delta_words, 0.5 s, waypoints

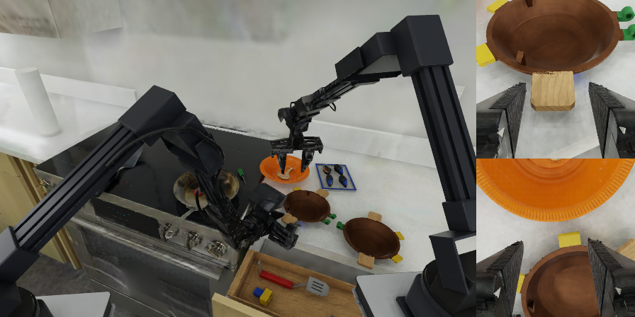R 167 499 706, 3 98 21, 100 -5 7, 54. L 141 567 558, 68 37 63, 68 1 -73, 53. Camera 596, 0 54 84, 100 0 0

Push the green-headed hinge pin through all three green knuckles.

R left 135 down 10 away 69 tipaway 21 ccw 14 tipleft 6 open 1 L right 0 tipaway 0 open 2
